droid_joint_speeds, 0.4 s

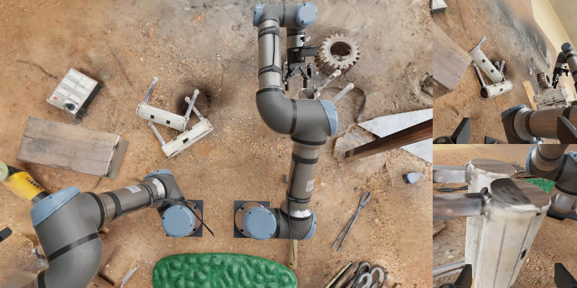R joints -91 -145 -39 -148 83 -198, 548 -323 224, -88 -10 -47, -22 95 21, 87. L joints 30 -116 -51 -164 72 106, -14 602 478, 69 -56 -47, 4 -61 79, 88. Camera 80 3 1257, 21 1 -98, 2 -100 -1

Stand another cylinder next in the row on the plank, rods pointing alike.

[-0.08, 0.29, -0.27, 0.45, 0.24, -0.49, 0.00, 0.00, 0.00, 0.00, 0.00, 0.00, 0.00, 0.00]
